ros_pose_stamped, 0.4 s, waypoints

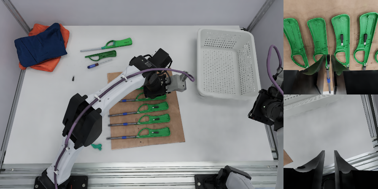R 226 -400 185, 45 -20 -87, -40 -92 0, 20. L 348 -50 70, -2 -39 -92, -100 1 2, 6. Camera 10 10 870, 39 -2 -92, -1 -100 1
right_pose: {position: {x: 0.2259, y: -0.3997, z: 0.1847}, orientation: {x: 0.947, y: -0.195, z: 0.249, w: 0.054}}
right_gripper: {position: 0.0196}
left_pose: {position: {x: 0.3480, y: -0.0499, z: 0.0699}, orientation: {x: 0.692, y: -0.695, z: 0.133, w: 0.145}}
left_gripper: {position: 0.0057}

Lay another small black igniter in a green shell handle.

right_pose: {position: {x: 0.2257, y: -0.3996, z: 0.1845}, orientation: {x: 0.947, y: -0.195, z: 0.249, w: 0.054}}
right_gripper: {position: 0.0184}
left_pose: {position: {x: 0.3656, y: -0.0589, z: 0.0452}, orientation: {x: 0.713, y: -0.672, z: 0.139, w: 0.141}}
left_gripper: {position: 0.0000}
